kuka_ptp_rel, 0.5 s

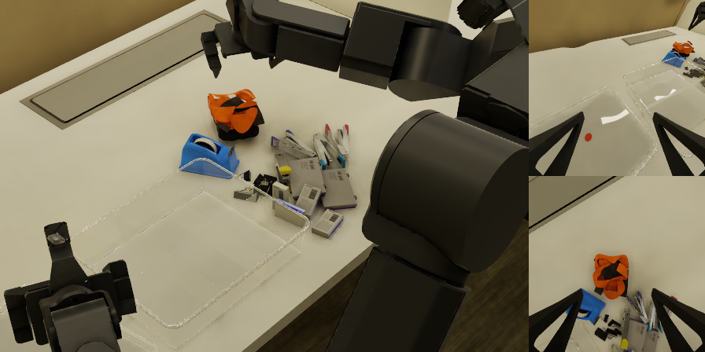R joints -58 4 42 -51 -25 -57 82, 636 -161 138, 33 -18 -93, -49 -87 0, 99. L joints -4 -40 15 97 47 -31 -41, 422 380 148, 80 -37 -47, -42 -91 -1, 99. Camera -284 756 949, 53 -56 -63, -73 -69 -1

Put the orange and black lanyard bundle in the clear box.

R: PTP_REL {A1 -2.57, A2 -3.20, A3 0.27, A4 9.62, A5 -6.88, A6 -0.83, A7 -8.38}
R: GRIP(99.2)
L: PTP_REL {A1 0.06, A2 0.02, A3 -0.07, A4 0.10, A5 -0.29, A6 0.11, A7 0.02}
